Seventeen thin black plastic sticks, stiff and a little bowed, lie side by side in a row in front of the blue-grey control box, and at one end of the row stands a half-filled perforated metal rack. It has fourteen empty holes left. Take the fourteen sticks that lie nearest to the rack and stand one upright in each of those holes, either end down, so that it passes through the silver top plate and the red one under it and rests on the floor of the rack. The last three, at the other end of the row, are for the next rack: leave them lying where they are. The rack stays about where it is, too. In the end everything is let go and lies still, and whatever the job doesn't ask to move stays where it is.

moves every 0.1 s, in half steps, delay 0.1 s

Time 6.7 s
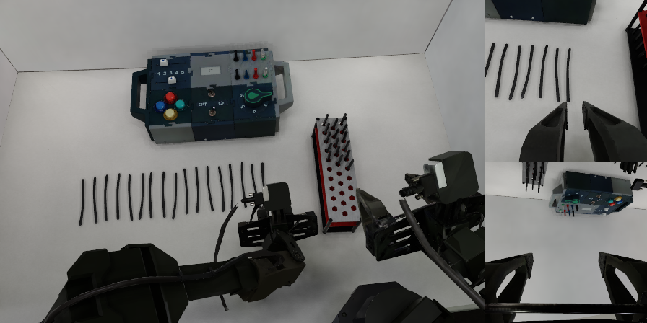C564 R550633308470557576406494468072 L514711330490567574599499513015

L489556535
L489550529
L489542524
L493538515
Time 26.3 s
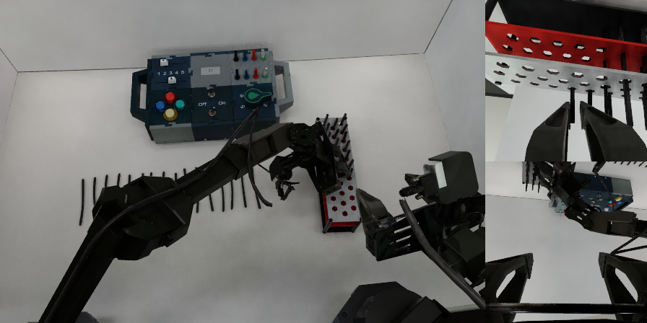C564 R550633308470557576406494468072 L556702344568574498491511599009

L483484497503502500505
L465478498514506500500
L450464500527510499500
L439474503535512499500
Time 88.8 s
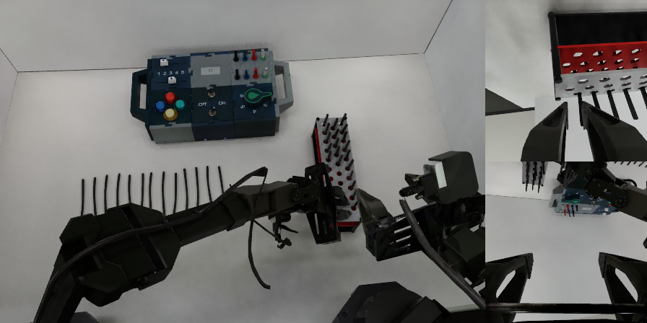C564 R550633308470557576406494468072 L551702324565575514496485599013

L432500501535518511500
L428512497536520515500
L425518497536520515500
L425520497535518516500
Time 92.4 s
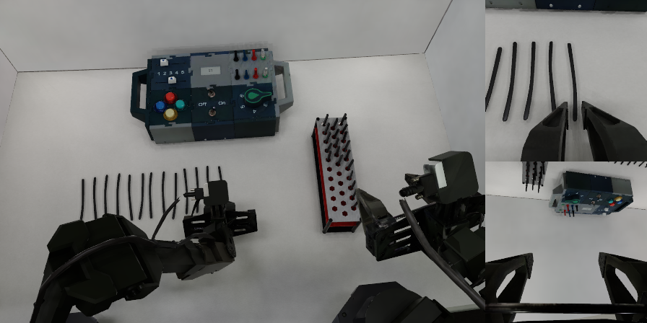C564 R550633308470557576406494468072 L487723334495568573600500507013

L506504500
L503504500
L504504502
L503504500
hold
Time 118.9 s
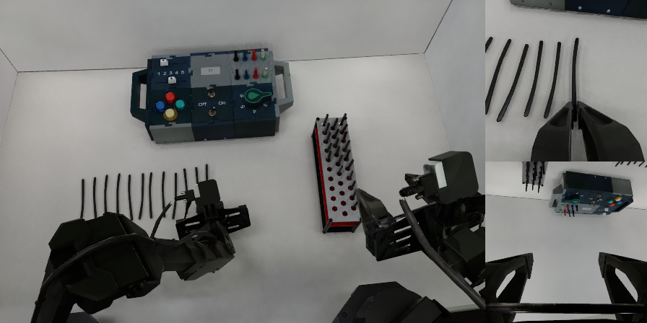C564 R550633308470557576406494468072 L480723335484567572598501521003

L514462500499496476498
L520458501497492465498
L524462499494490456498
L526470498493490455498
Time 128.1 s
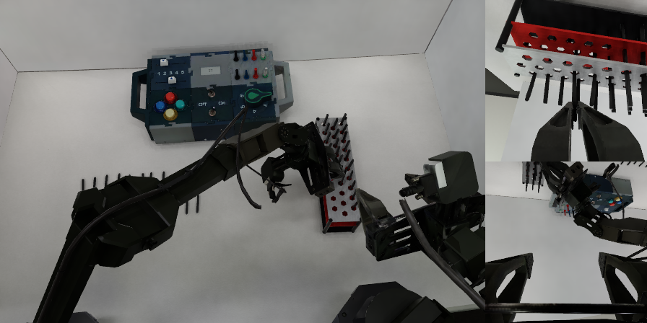C564 R550633308470557576406494468072 L551697341568574497491512599003

L499512501
L500512500
L499514501
L499518501
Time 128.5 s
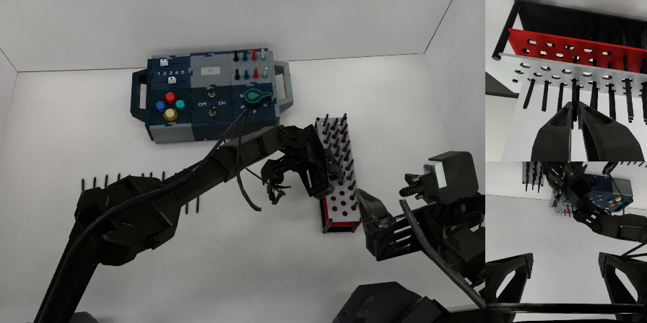C564 R550633308470557576406494468072 L551699341568574497491512599003

L500512500
L500506500
hold
hold
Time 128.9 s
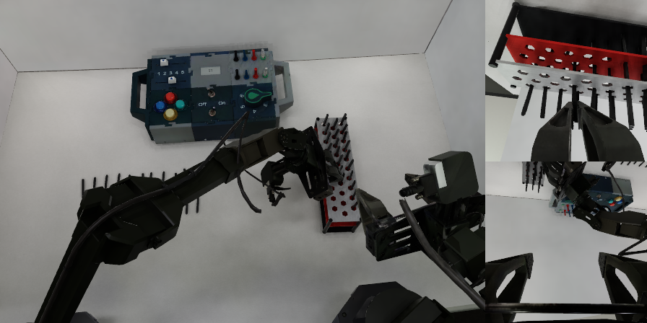C564 R550633308470557576406494468072 L551701341568574497491512599003

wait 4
L499500501500500500514
L500500500500500500507
hold
hold
L490492498500500500505
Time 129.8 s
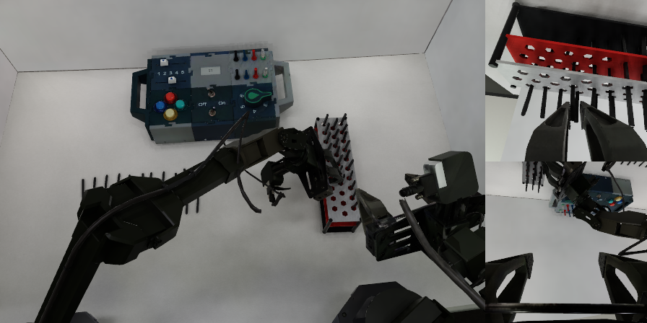C564 R550633308470557576406494468072 L551701341568574497491512599009

L480486497503502500505
L462484495514508503500
L449476493525512503500
L441486487534518507500
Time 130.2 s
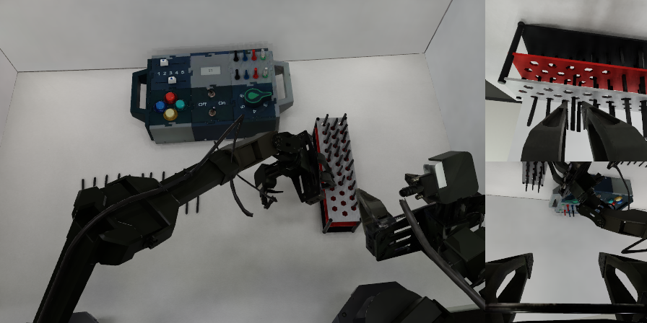C564 R550633308470557576406494468072 L545703339565576498495507600013

L435498484538520508500
L433510478538522511500
L430512478538520511500
L455502488527512508500
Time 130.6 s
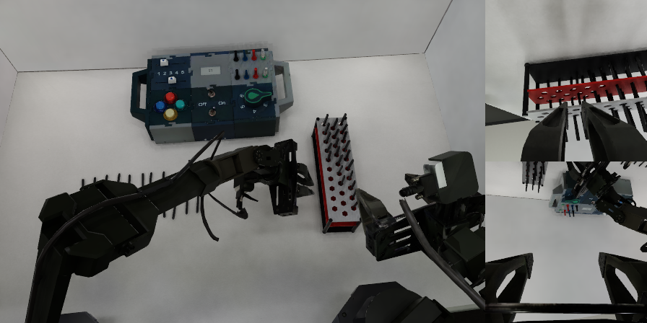C564 R550633308470557576406494468072 L533707335560580506510485598013

L452502487525510509500
L442506483531516512500
L455504488525514509500
L455504488525514509500
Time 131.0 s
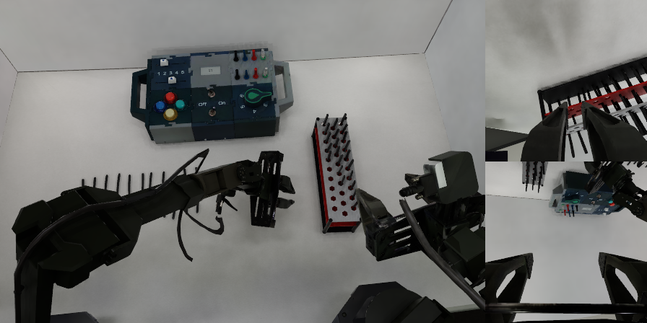C564 R550633308470557576406494468072 L524710332555582513519472594013

L445508486529518513500
L435510484535520519500
L431510486536522521500
L435510487536524521500
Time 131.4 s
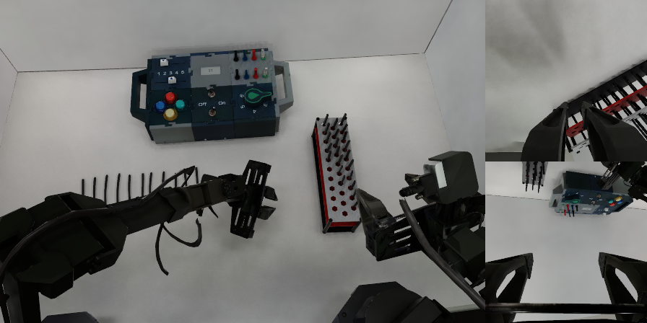C564 R550633308470557576406494468072 L513713330549584522533458585013

L438510487535524522500
L439510489533522523500
L441508490533522523500
L444506490533524526500
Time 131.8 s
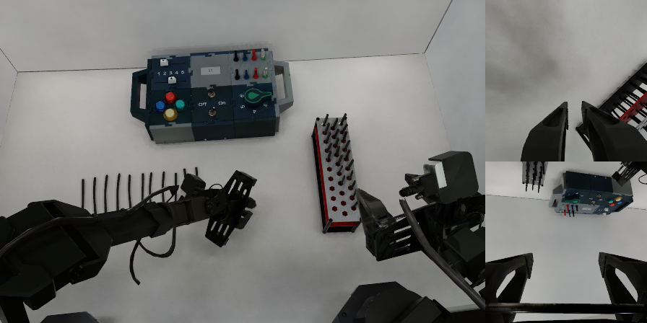C564 R550633308470557576406494468072 L502716328540585533550449570013

L446504493533524526500
L449502496533524529500
L450502500532524531500
L453500500529522530500
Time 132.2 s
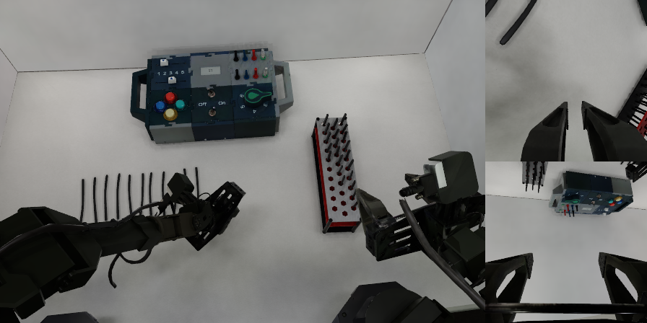C564 R550633308470557576406494468072 L492717328531584545568447551013

L455498502529520530500
L457498505527522532500
L460494507529522533500
L462494509527520535500
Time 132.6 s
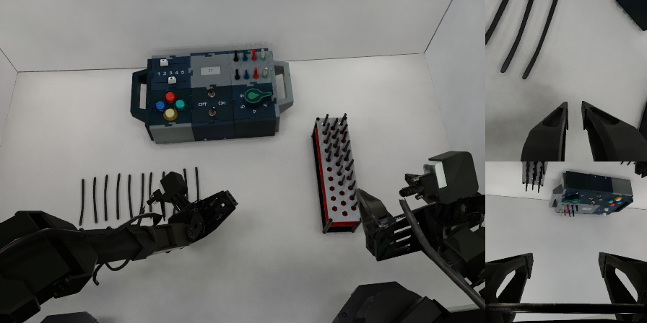C564 R550633308470557576406494468072 L484717329522581555582454534013

L464494509526520536500
L469498508523520536500
L467506506520518539500
L466512505520518542500
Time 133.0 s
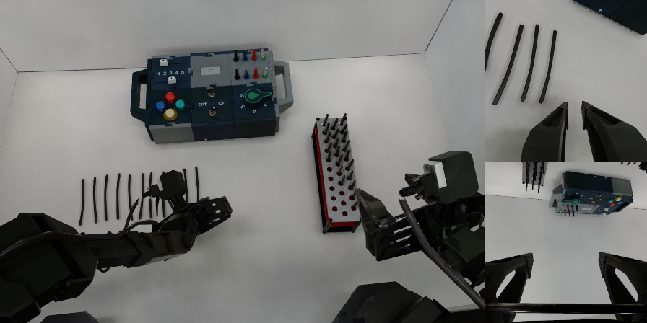C564 R550633308470557576406494468072 L478715332512575565593469519013

L467518503519518543500
L470526503516516540500
L477526502510514534500
L482526501508512528500
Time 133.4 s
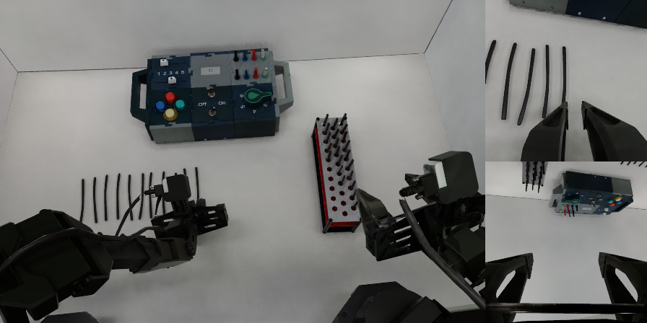C564 R550633308470557576406494468072 L473718333502570571599489508013

L490520501507510521500
L497518503505508514500
L503518503504506510500
L507518504504506507500
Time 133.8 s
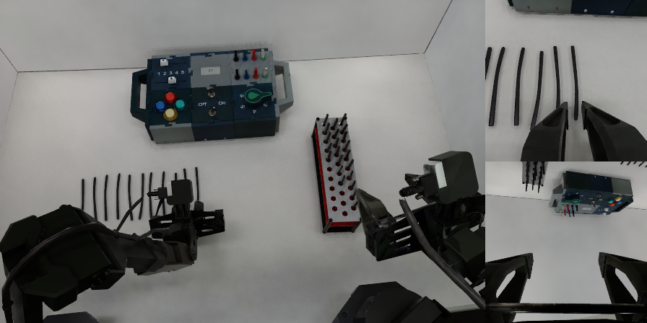C564 R550633308470557576406494468072 L471721334498569573600498505013

L508518506503506506500
L507514504503506506500
L506508503
L506504500
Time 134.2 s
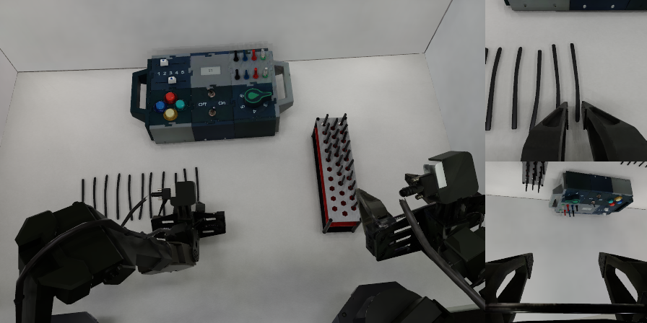C564 R550633308470557576406494468072 L471723334497568573600500504013

L506502500
L506502500
L506502500
L506502500
L504502502
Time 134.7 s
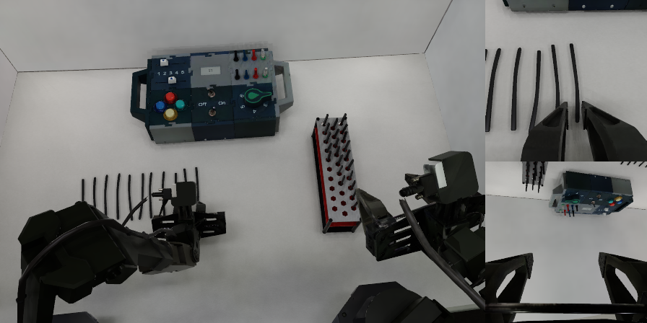C564 R550633308470557576406494468072 L471724334497568574600501503013

hold
hold
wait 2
L501506499
L500512497
